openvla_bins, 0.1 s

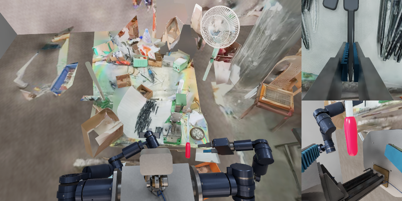R 318 295 990, -83 23 50, 54 52 66, 91. L -5 299 1369, 3 24 97, 100 3 -4, 6. Camera 1323, -2 -56 -83

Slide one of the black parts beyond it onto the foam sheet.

128 128 128 128 128 128 254 128 128 128 128 128 128 11
